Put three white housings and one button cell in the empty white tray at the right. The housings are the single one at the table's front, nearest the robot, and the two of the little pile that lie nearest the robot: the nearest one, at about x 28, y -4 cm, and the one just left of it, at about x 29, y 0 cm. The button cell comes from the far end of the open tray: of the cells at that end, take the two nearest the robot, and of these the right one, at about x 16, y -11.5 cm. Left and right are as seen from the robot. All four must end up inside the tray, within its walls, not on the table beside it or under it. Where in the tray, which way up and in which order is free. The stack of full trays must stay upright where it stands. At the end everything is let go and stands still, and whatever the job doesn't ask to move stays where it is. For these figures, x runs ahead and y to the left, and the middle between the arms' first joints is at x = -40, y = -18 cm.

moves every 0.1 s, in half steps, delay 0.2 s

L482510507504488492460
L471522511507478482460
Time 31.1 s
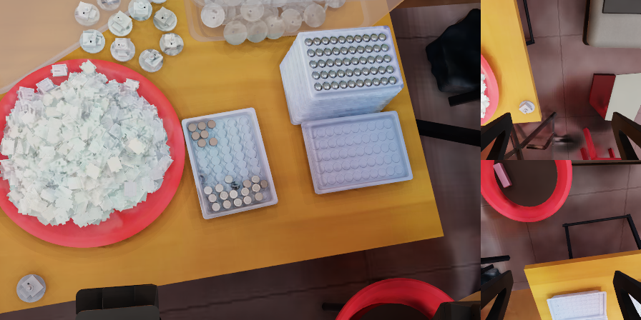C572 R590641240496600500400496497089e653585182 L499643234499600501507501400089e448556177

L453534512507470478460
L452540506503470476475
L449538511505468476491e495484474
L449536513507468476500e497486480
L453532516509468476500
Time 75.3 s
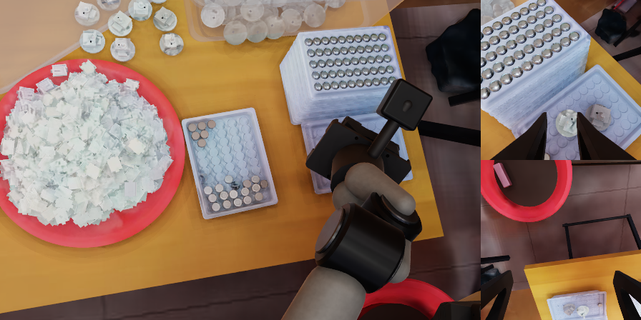C572 R590641240496600500400496497089e653585182 L569658299533568566589500455026e515624196

L422486498500488502500
L430490498500492500500
L454498498
L454494500500494500500
L448490499498492498500
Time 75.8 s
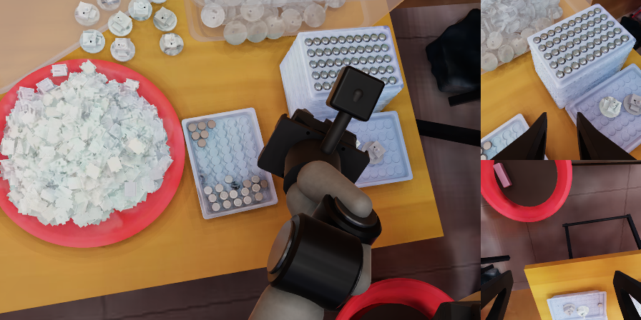C572 R590641240496600500400496497089e653585182 L550651300525566571594502465026e510628192

L428484504500490498500
L452494502
L460500504500496500500
L447500513500494500500e492502498
L425500520502490500500e488500499
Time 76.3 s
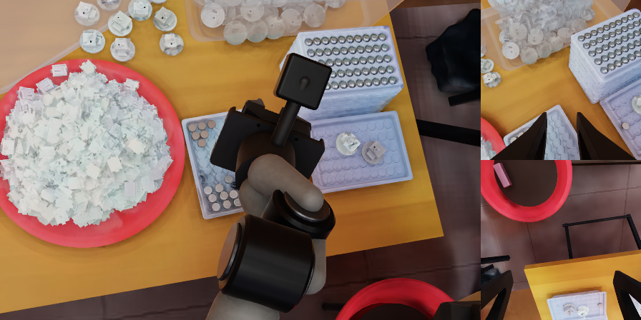C572 R590641240496600500400496497089e653585182 L539649301522566572595501470026e505628190

L453502512502492502500
L465510514500494500500
L455514528502494498500
L436516537502490498500
L463506522
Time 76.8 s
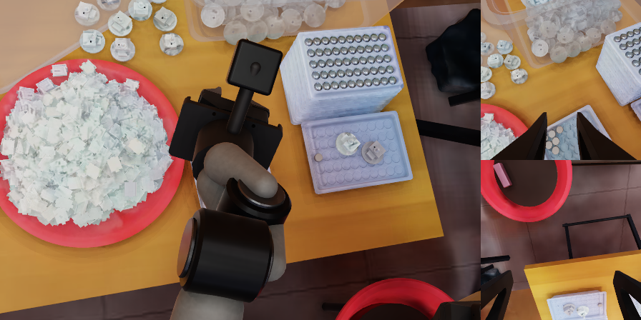C572 R590641240496600500400496497089e653585182 L524650306516565574597501478026e504628191

L471508525502496500500
L460518534502494498500
L440522543502490500500
L465510528502494500500
L472510529502496500500
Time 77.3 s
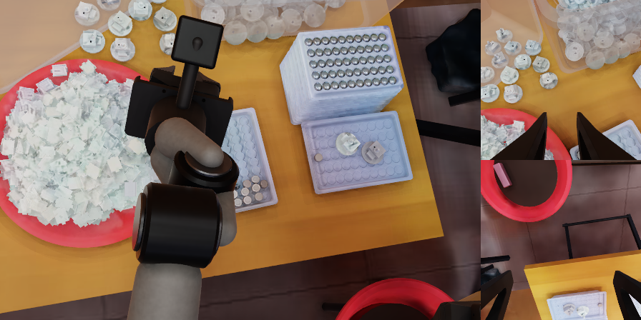C572 R590641240496600500400496497089e653585182 L513654313512564576599501484026e502626194

L460516538502492498500
L448518541502490500500
L469508526
L483510521502498500500
L485516523502496498500
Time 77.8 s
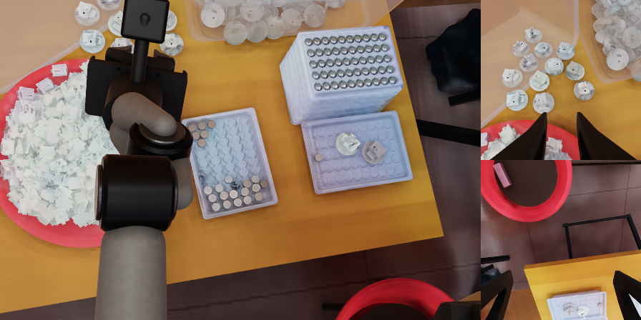C572 R590641240496600500400496497089e653585182 L501659320506563577600501491026e502622200

L479518523
L485514519502496500500
L491506518
L495506512
L497506510
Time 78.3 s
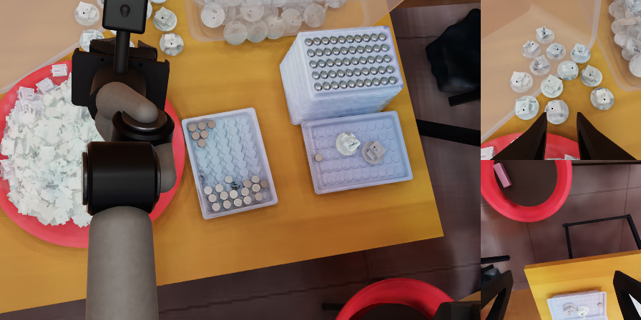C572 R590641240496600500400496497089e653585182 L497663325505562578600500494026e502618203

L500506508
L500506508
L498504508
L498506508
L500504506
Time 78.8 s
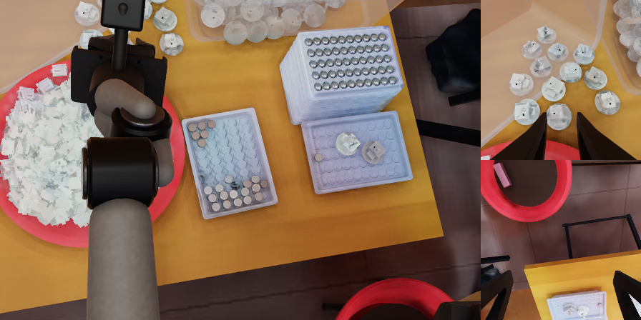C572 R590641240496600500400496497089e653585182 L497666326504562578600500495026e503617205

L502500504
L502498504
L500498504
L500498502
L500496502
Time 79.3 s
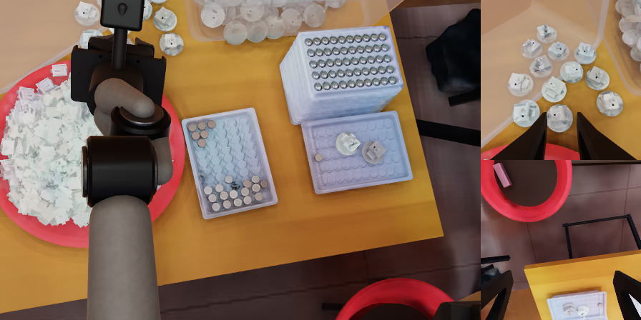C572 R590641240496600500400496497089e653585182 L497666327504562578600500494026e503615206

L500496502
hold
L498508506
L497516510502498500500
L497518510
L501516510
L501510510
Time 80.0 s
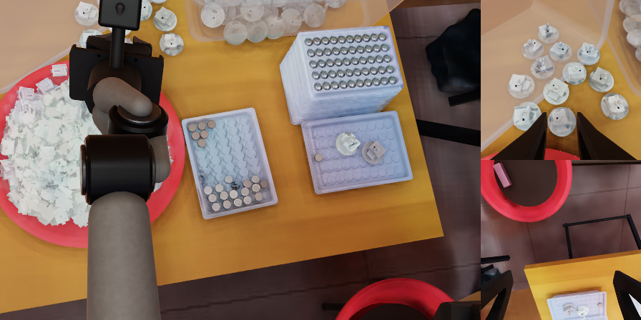C572 R590641240496600500400496497089e653585182 L496669328504562579600500495026e503613208

L500502508
L502502506
L500506504
L500510504
L500504504
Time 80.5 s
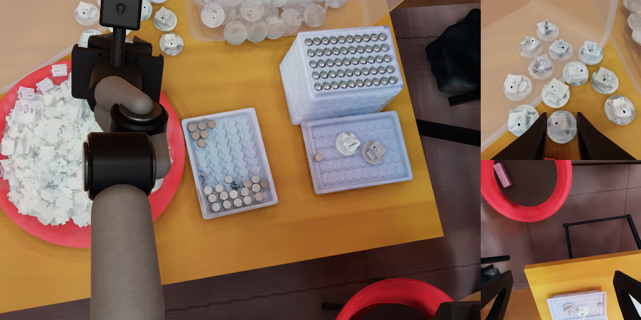C572 R590641240496600500400496497089e653585182 L496672330504561579600500495026e504609212

L500500504
L502504502
hold
hold
hold
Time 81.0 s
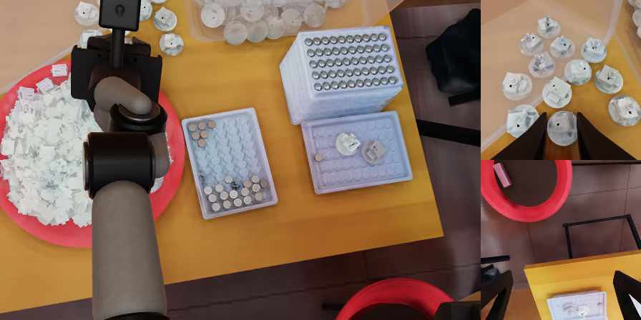C572 R590641240496600500400496497089e653585182 L496673330503561579600500496026e504606214

hold
L502502500500500500473
L500500500500500500473
L500498500500500500485
L500502498500500500493
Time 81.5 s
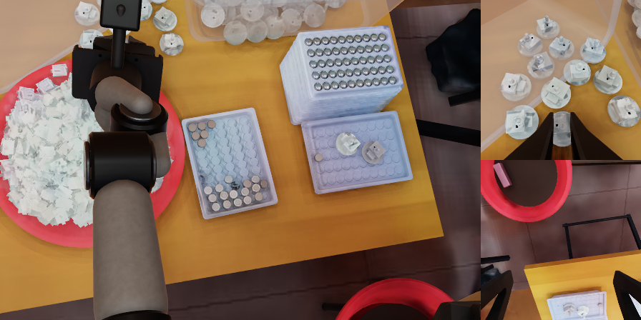C572 R590641240496600500400496497089e653585182 L496673330503561579600500496007e504605215

L502502500500500500493
L500504498500500500493
L498496498
L496486500
L500480494
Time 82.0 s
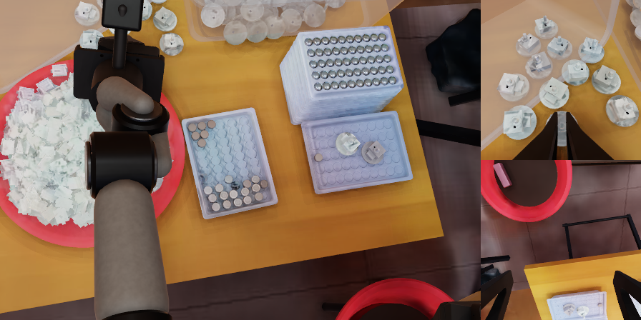C572 R590641240496600500400496497089e653585182 L497672331504560580600500495007e504606214

L495476488
L495468488
L493466488
L496480492
L496496496
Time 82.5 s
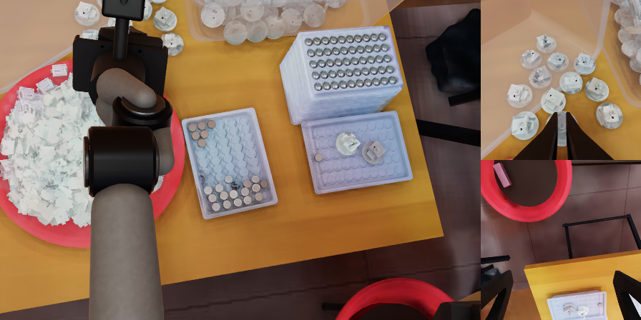C572 R590641240496600500400496497089e653585182 L497663329504560580600500495007e503613209

L498506496
L500506496
L500506498
hold
hold
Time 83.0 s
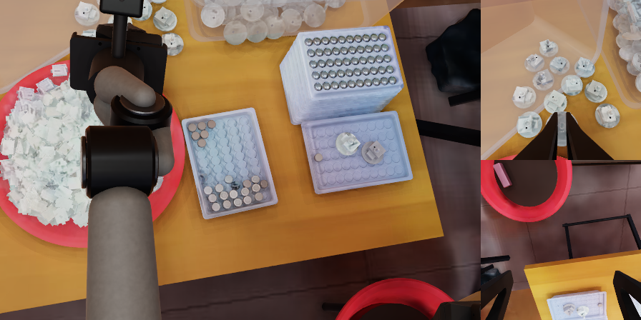C572 R590641240496600500400496497089e653585182 L497662329504560580600500495007e503614207

hold
hold
L510494495
L519490489500502500493
L537488480500508500493
L545490472498510500493
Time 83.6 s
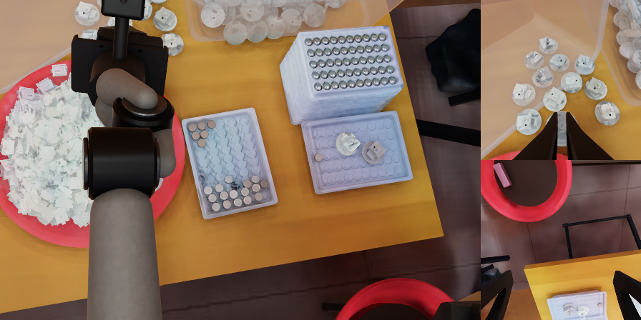C572 R590641240496600500400496497089e653585182 L499661328504560580600500495007e503616206

L554494463498510500493
L558494459498510498493
L546498466498508498493
L544502466498508500493
L550498461500508502493
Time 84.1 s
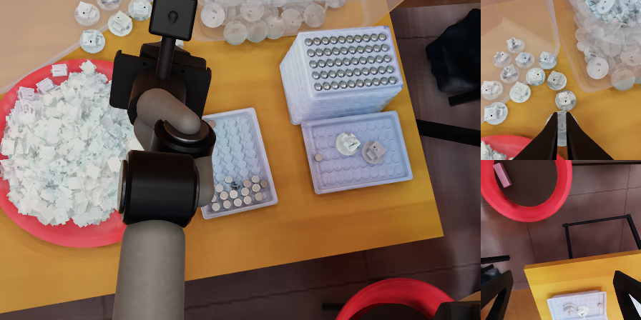C572 R590641240496600500400496497089e653585182 L512658321512561579599500486007e504623199

L554498461500510500493
L554502461498510500493
L552502461498508500493
L554500463500508500493
L554502463500510500493
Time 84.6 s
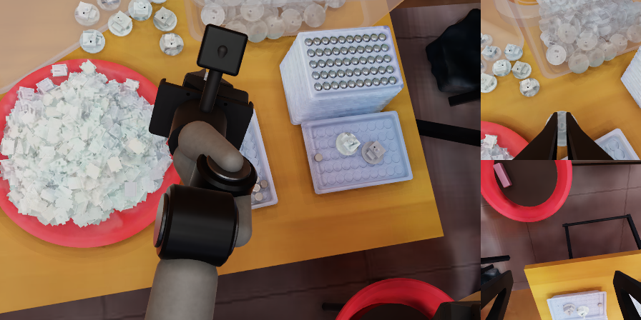C572 R590641240496600500400496497089e653585182 L525657312517561578597501478007e505627192

L556502465500510500493
L554502467498510500493
L554504469498508500493
L556500471500508502493
L558502471500510502493
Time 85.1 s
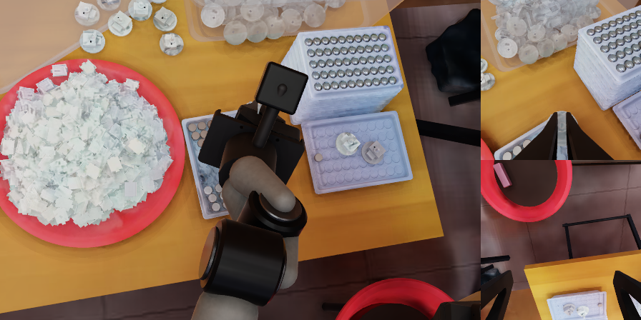C572 R590641240496600500400496497089e653585182 L540657303525561576595500469007e506630187

L557504473500510500493
L557502475500508502493
L557502475500508500493
L561506477500510500493
L553512481500508500493
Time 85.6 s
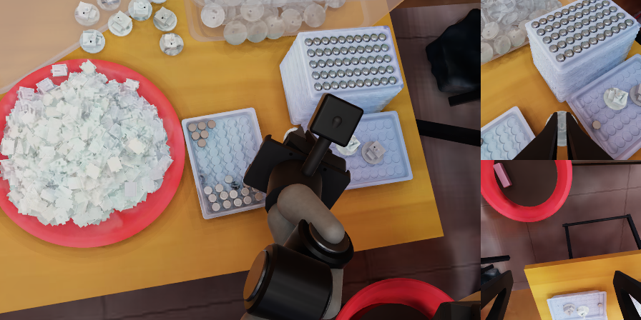C572 R590641240496600500400496497089e653585182 L556658296531561573592500460007e509631185

L553512481500508500493
L528506491
L518510499502502500493
L518516501502504502493
L522520495
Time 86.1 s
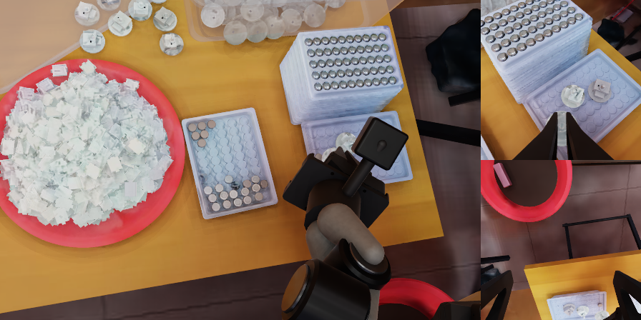C572 R590641240496600500400496497089e653585182 L565660292535561571589500455007e512631184

L520512497502504500493e514502495
L514504503
L510510501
L504512502
L502510502
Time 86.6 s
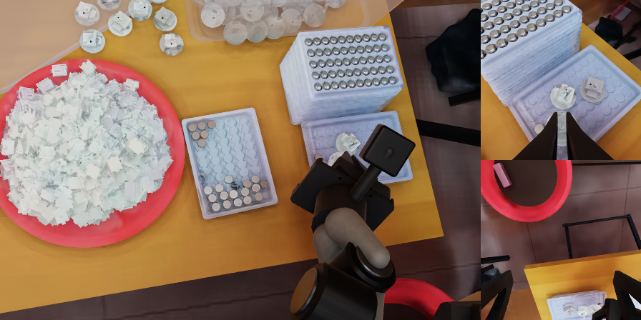C572 R590641240496600500400496497089e653585182 L569664291536561570588501453007e513632184

L502508504
L502508504
L502510504
L502506504
L500502504
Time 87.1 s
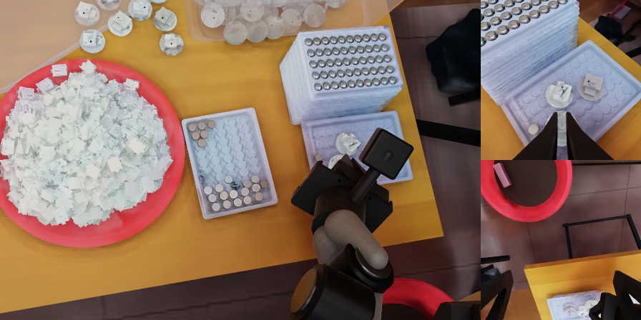C572 R590641240496600500400496497089e653585182 L570667291536561570588501453007e514632184

L498498504
L498498504
L498498504
L498498504
hold
hold
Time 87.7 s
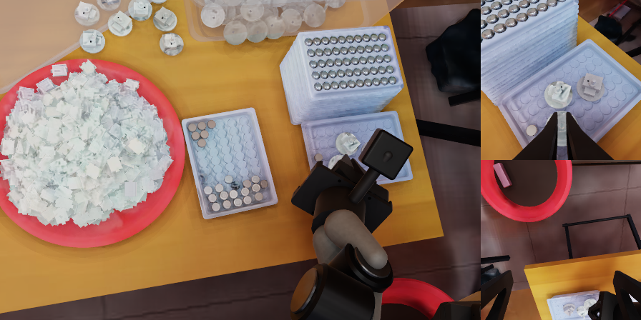C572 R590641240496600500400496497089e653585182 L570667292537561570588501453007e514632184

hold
hold
L500500500500502500521
L500500500500502500521
L500500500500500500518
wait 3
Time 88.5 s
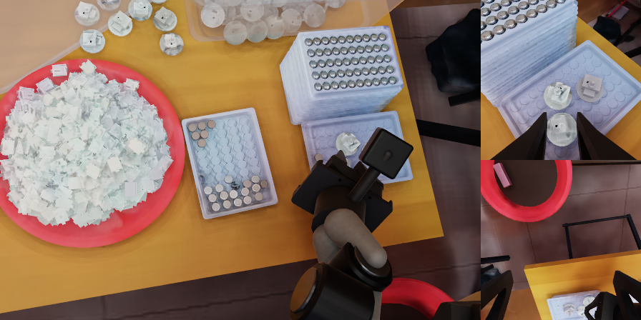C572 R590641240496600500400496497089e653585182 L570667292537561570588501452026e514632184

hold
L498494498
L498486496
L494470492
L493462484
L487450475500502500533
L484444465498502500533
L474446463498502500522
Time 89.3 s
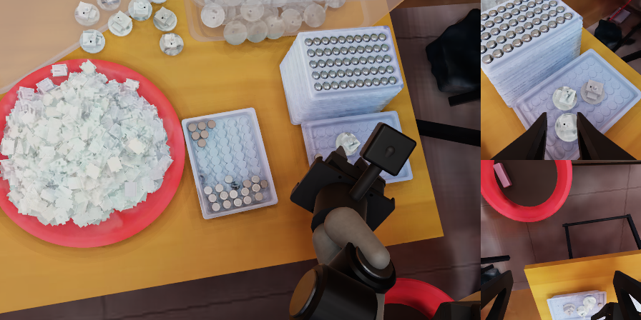C572 R590641240496600500400496497089e653585182 L567659290537560571588501453038e512632183

L472450461498502500505
L476464465
L482474469
L493490480
L503500488
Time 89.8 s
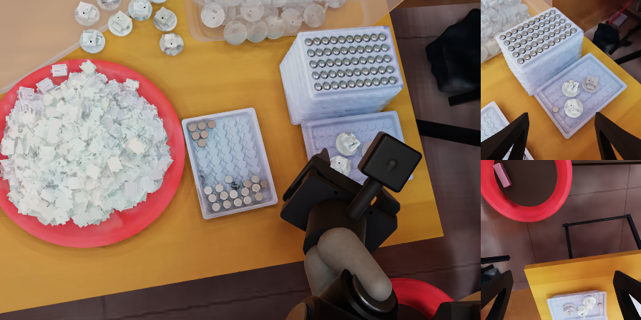C572 R590641240496600500400496497089e653585182 L560647284536560571589501453059e507633180

L506506492
L506506492
L506506492
L506506492
L504504494
L504502496
hold
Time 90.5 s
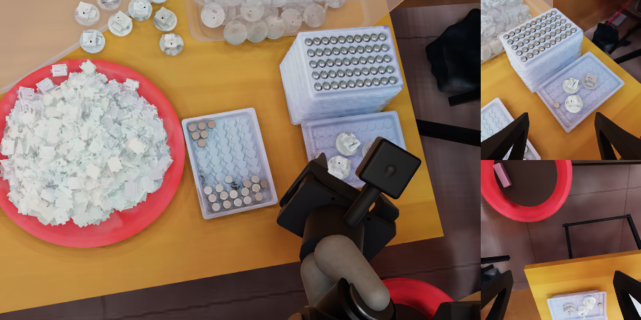C572 R590641240496600500400496497089e653585182 L559645283537560571588501453059e506634179

hold
hold
hold
hold
hold
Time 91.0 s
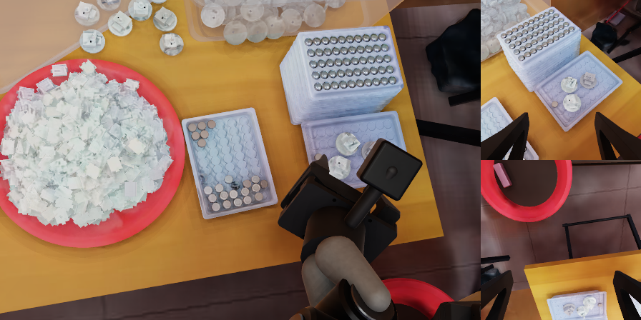C572 R590641240496600500400496497089e653585182 L560645282537560570588501453059e506634179

hold
hold
hold
hold
hold
